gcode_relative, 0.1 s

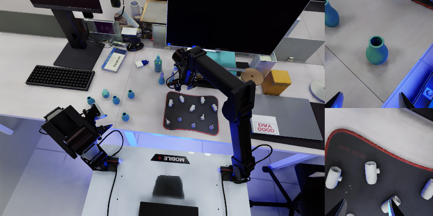R 367 -48 101, 9 2 -100, 32 -95 1, 43. L 178 304 69, 52 -65 -56, -78 -63 0, 56. Camera -156 32 819, 49 2 -87, 7 -100 1

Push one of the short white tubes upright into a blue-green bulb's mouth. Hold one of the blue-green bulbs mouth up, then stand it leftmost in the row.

T1 G91 G1 X0.0 Y0.0 Z0.0 A0.0 B0.0 C0.0 S42.1
T2 G91 G1 X-0.6 Y0.3 Z-1.0 A0.5 B0.3 C-0.3 S54.5
